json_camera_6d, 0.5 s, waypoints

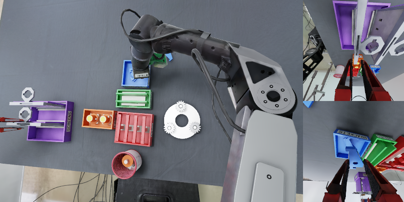R -52 -111 611, -15 20 97, 15 97 -18, 32. L -459 82 585, 45 10 89, 0 -99 11, 18. Camera 676, -19 -13 -97
{"right": {"position": [-0.052, -0.111, 0.611], "rotation": [0.978, -0.116, 0.175, 0.147, 0.973, -0.177], "gripper": 0.032}, "left": {"position": [-0.459, 0.082, 0.585], "rotation": [-0.891, 0.049, 0.451, 0.003, -0.993, 0.114], "gripper": 0.018}}

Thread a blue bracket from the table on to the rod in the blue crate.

{"right": {"position": [-0.076, -0.117, 0.621], "rotation": [0.969, -0.174, 0.175, 0.204, 0.964, -0.170], "gripper": 0.026}, "left": {"position": [-0.459, 0.082, 0.585], "rotation": [-0.891, 0.050, 0.450, 0.002, -0.993, 0.115], "gripper": 0.018}}
